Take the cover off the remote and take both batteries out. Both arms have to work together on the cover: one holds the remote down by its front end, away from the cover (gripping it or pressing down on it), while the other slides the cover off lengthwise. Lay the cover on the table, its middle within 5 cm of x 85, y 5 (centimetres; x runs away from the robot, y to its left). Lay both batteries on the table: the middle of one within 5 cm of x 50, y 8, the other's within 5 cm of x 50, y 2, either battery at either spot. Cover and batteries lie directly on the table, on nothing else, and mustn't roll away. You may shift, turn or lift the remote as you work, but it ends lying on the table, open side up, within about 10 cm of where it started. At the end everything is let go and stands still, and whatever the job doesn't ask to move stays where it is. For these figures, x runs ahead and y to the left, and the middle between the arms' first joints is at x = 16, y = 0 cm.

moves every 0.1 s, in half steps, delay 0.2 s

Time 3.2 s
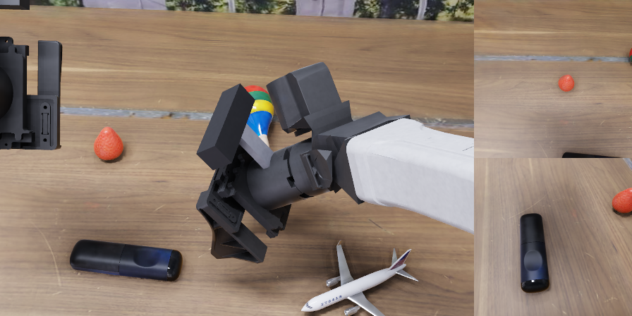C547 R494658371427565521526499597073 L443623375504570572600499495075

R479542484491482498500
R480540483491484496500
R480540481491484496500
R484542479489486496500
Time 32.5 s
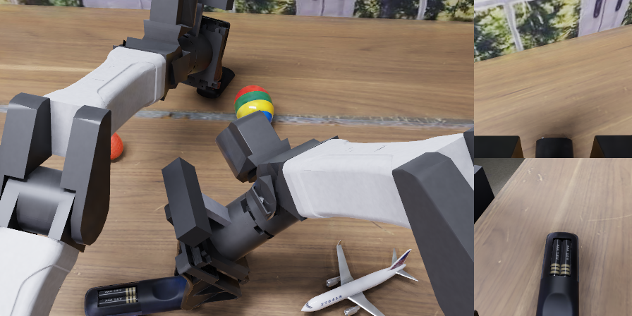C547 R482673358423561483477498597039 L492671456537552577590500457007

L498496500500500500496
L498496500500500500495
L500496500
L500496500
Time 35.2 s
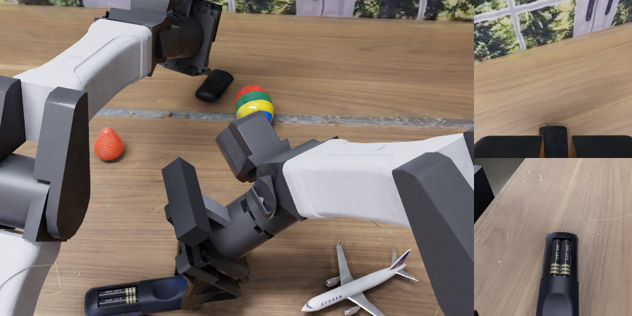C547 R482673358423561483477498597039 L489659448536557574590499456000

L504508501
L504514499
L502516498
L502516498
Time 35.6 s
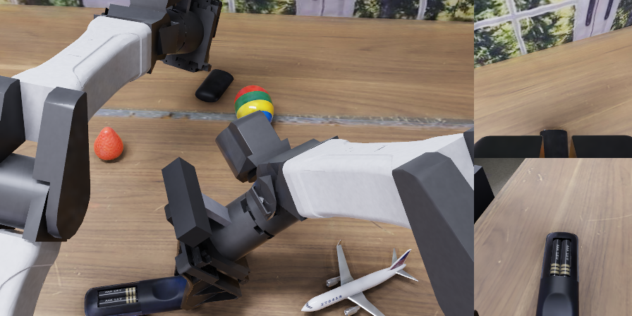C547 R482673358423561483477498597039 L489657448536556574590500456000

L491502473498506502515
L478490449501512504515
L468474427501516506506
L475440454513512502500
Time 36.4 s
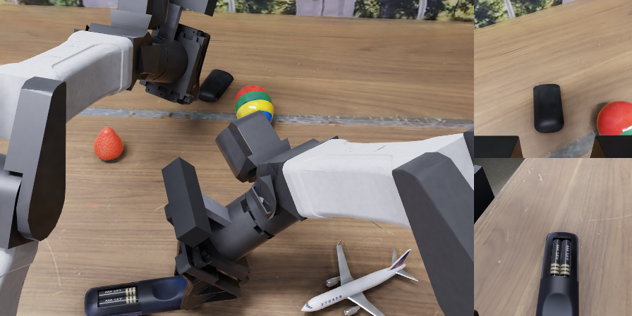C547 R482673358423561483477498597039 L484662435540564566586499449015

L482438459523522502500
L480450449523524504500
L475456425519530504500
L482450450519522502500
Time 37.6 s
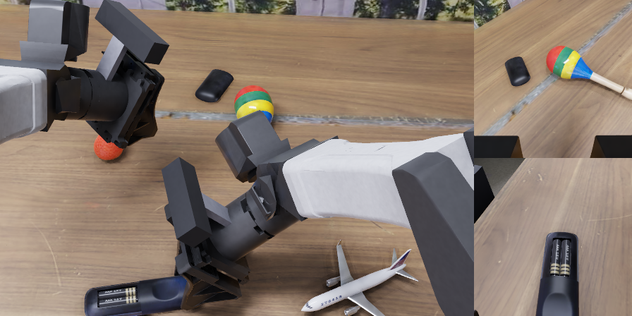C547 R482673358423561483477498597039 L472652406557560556564510424015

L480482430511522506500
L481488420509526506500
L472494399505530507500
L477494421505522507500
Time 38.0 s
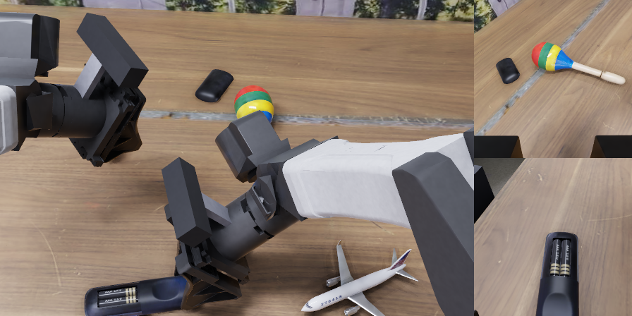C547 R482673358423561483477498597039 L468650397562558553555516418015

L481494420505524507500
L483498412505526507500
L476502395503530507500
L480502416503522506500
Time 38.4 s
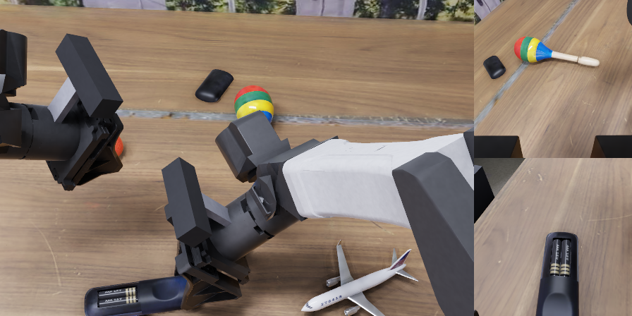C547 R482673358423561483477498597039 L463649387565559548546520413015

L484504416503524507500
L486510409503528507500
L481514392503530507500
L485530391503532507500
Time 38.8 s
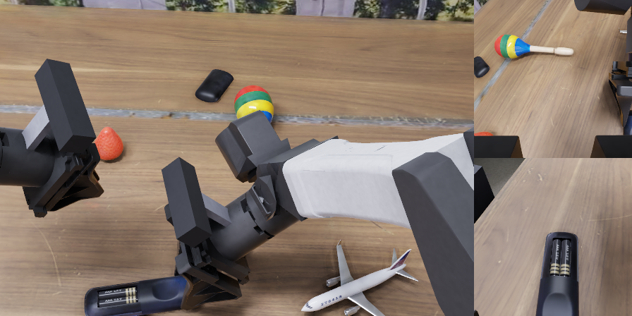C547 R482673358423561483477498597039 L459648377568560542535523409015

L500544392504534509500
L511554400503534507500
L510540425503526506500
L513536451507516503500
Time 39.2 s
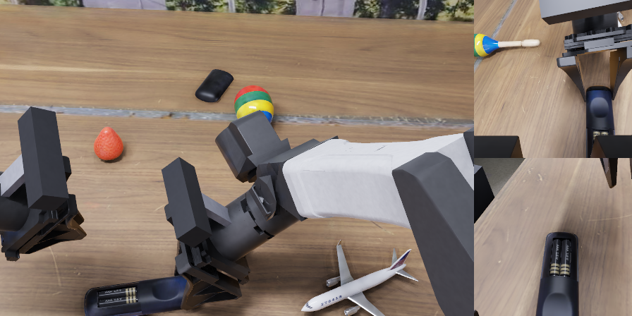C547 R482673358423561483477498597039 L456652363571562533522525406015

L517532470509508502500
L520536478509504502500
L517528495511502502500
L515520505513502504500
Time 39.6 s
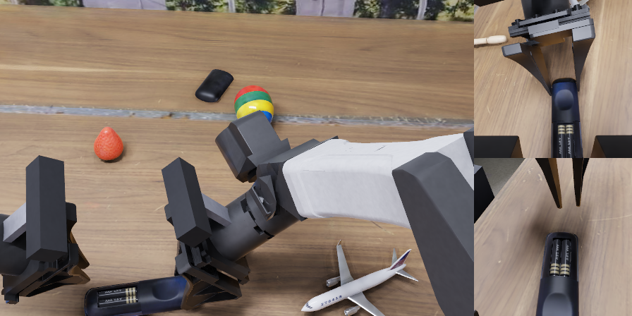C547 R482673358423561483477498597039 L458659354573563525514522404015

L512516508513500504500
L509516504511498504500
L508518500509498502500
L508518500509498504500
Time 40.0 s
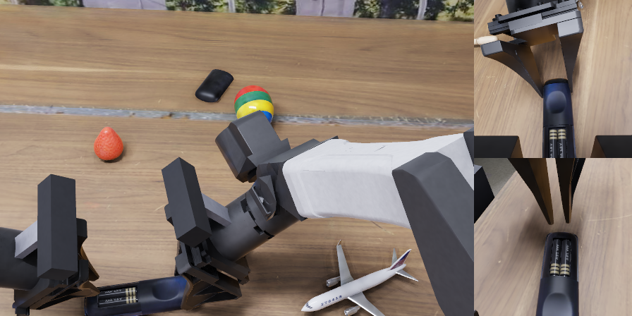C547 R482673358423561483477498597039 L460662353574563525512524404015

L509516502509498504500
L507512503509498504500
L501508504509498504500
L499506504507496505500
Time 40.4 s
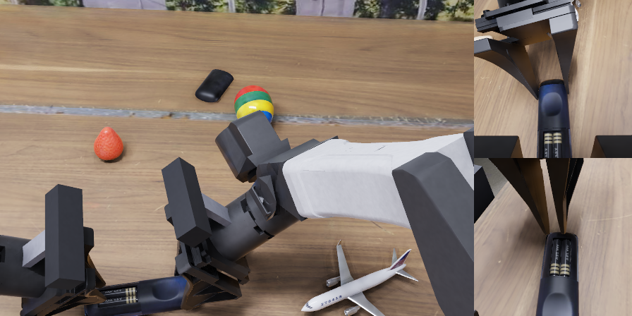C547 R482673358423561483477498597039 L462664353574562525512524404015

L498506502507498505500
L498506500507498505500
L498506500505498505500
L500504500505498505500
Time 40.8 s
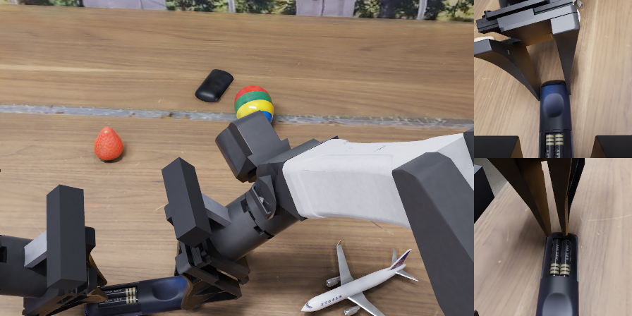C547 R482673358423561483477498597039 L462665353574562526513525404015

L499500504505498503500
hold
hold
hold
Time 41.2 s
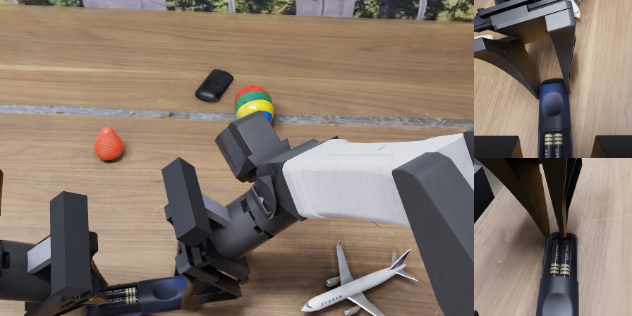C547 R482673358423561483477498597039 L462665353573563528513527405015

hold
hold
L507504497
L515506495
L520508496
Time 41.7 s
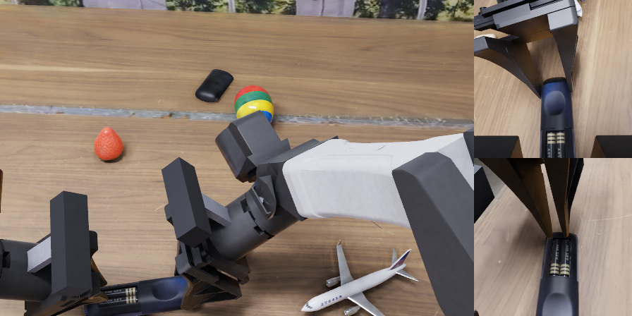C547 R482673358423561483477498597039 L462665354572563528513528405015

L518508501
L514510508
L510512508
L507510507
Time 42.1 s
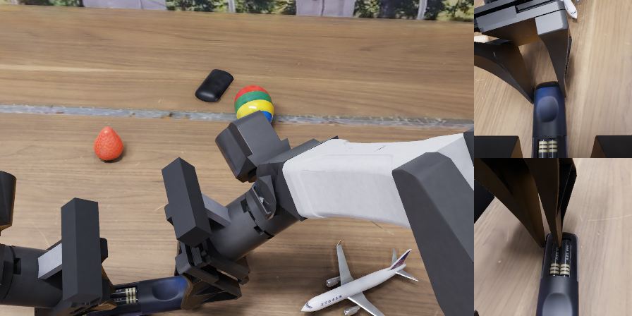C547 R482673358423561483477498597039 L464667352573563527512527404015

L503514506
L501518504
L500518502
L498520498
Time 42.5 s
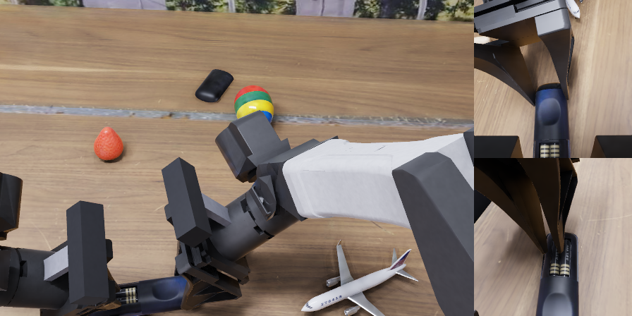C547 R482673358423561483477498597039 L465668353572563529513529405015

L493522497
L493520497
L495518497
L498512498
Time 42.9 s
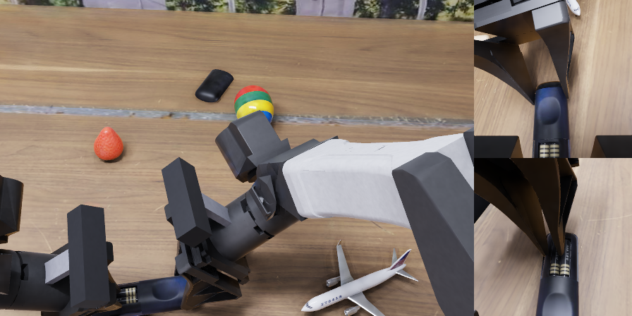C547 R482673358423561483477498597039 L465669353572563529513529405015

L498512500
L498510500
L498512500
L498508498
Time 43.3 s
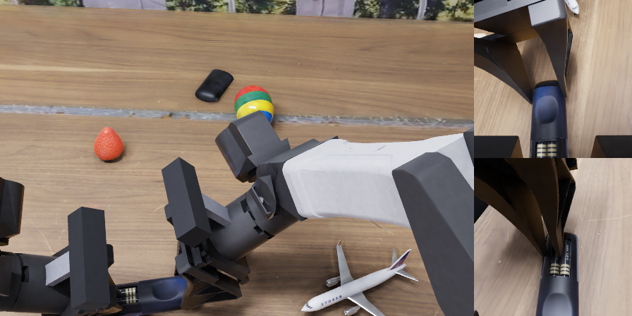C547 R482673358423561483477498597039 L465670353572563529513528405015

L498508500
L498508500
L498506498
L498506500
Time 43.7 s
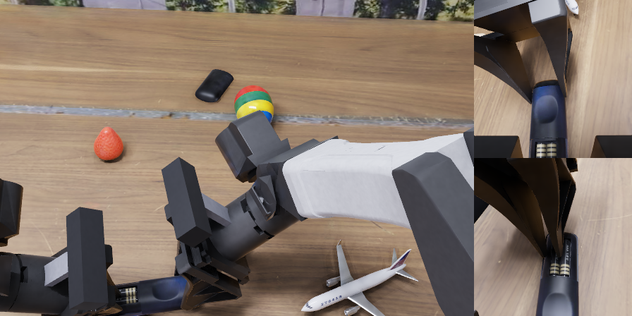C547 R482673358423561483477498597039 L465670353573562528513528405015

L496506501
L496506501
L496506501
L498506498
L498506498
L494508503499500504495
L491510506499500504495
L491510506499500504494
L491510506499500504495
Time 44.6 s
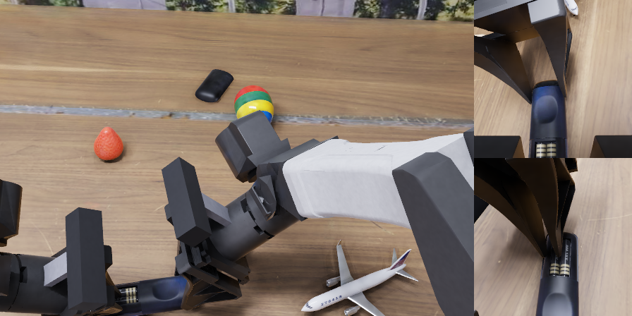C547 R482673358423561483477498597039 L465670353574561528513528405013

L491510504497500507495
L490510500495498507495
L492510500495498507495
L492512500495498507495
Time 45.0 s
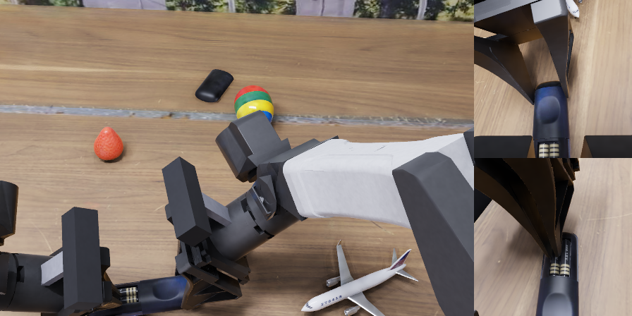C547 R482673358423561483478498597039 L465670354575560528512529405006

L490512500495498507506
L490512500495498507500
L492512500495498507500
L492512500496498509500
L492512500496496509500
L490510500496496509500
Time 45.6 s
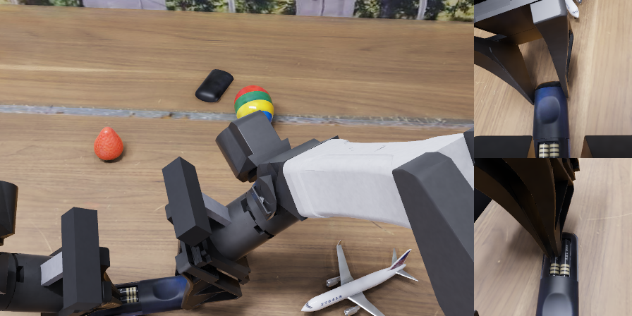C547 R482673358423562483478498598039 L465670354575559528512529405006

L490510500495496507500
L490510500495496507500
L490510500495496507500
L490510500495496507500
L490510500495496507500
L490510500495496507500
L490512500496496509500
L496502503496496509500
L503490506496496509500
L506484509495496507500
L507478513495496507500
L505464513497498507500
L505450513
L499434516
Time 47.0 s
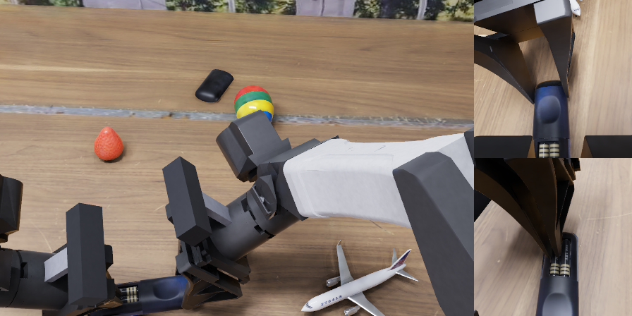C547 R482673358423562484478498598039 L465670354573562528513527405006

L494420520
L497432537497510496500
L504456542487522494500
L513482544476532490500
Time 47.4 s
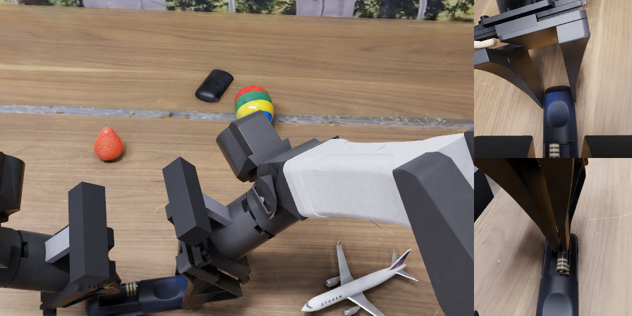C547 R482673358423561483477498597039 L465664357573563527512527404006

L523498534471538489500
L531496525471540485500
L535490524471540485500
L542490518470540483500
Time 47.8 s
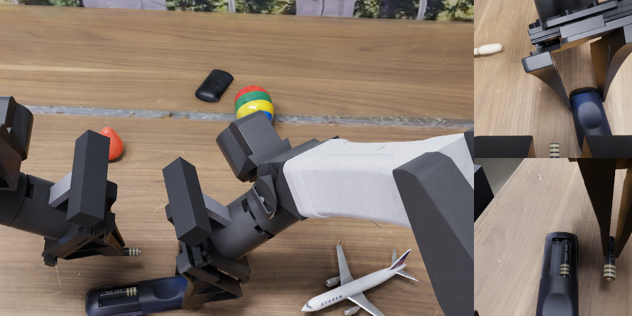C547 R482673358423561483477498597039 L466664368576564511499518402006

L547490511468540484500
L563496498471536485500
L573498490473532485500
L565502477479520488500
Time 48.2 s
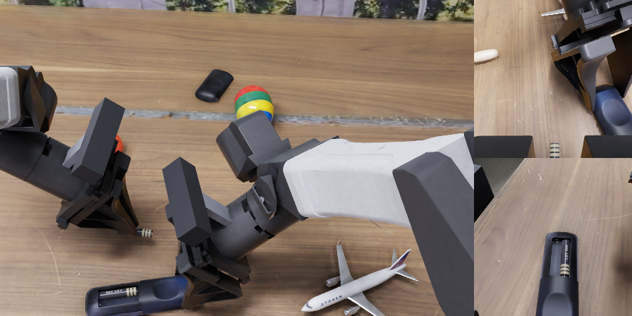C547 R482673358423561483477498597039 L469667378579561490482508402006

L548506476484510491500
L531502480489504494500
L521504484491500494500
L518506486491500496500
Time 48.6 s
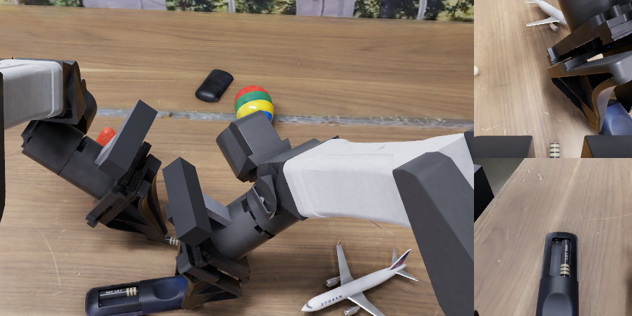C547 R482673358423561483477498597039 L477671377579558477471502404006

L518506486493500495500
L517502491495500495500
L517502491493500495500
L517500491493500497516
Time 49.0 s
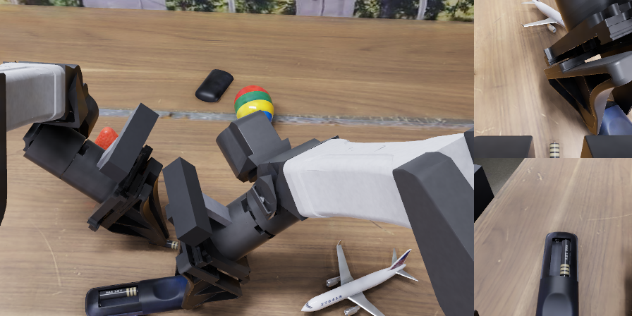C547 R482673358423561483477498597039 L477672376579557476471500404006

L515500491493500497516
L515500491495500497511
L515500493495500497500
L513500493
